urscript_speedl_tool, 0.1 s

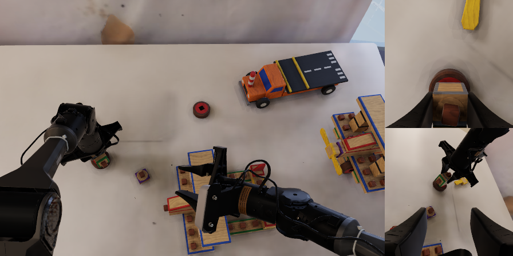R -18 627 222, -82 41 39, 12 -55 83, 44. L -256 784 359, -10 99 12, 80 1 60, 31. Camera 845, 0 88 48, 100 0 0

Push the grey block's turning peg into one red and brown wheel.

speedl(in_tool([0.000, 0.000, 0.000, 0.00, 0.00, 0.00]), a=5) # right
rq_move(140) # right
speedl(in_tool([0.000, 0.001, 0.008, 0.00, 0.00, 0.00]), a=5) # left
rq_move(255) # left
